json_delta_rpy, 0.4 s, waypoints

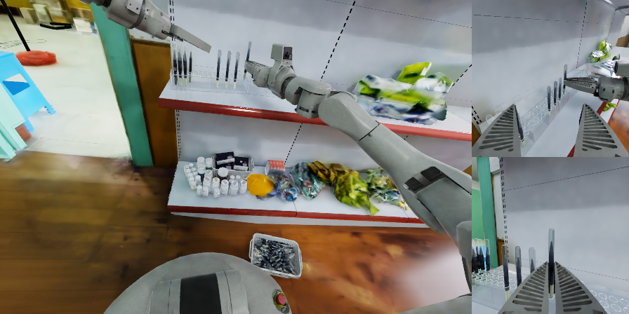R 785 -205 850, 96 27 -6, 27 -96 0, 8. L 726 -4 911, 53 -74 -41, -81 -59 0, 119. Base. Head -14 42. Camera 46 14 1047, 72 -23 -65, -19 -97 14

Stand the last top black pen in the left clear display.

{"right": {"position": {"x": 0.3, "y": -0.4, "z": -14.4}, "grip": 0.00}, "left": {"rotation": {"roll": 0.0, "pitch": 0.1, "yaw": 0.0}}, "base": {"forward": -0.2, "left": 0.1, "turn_left": 0.0}}
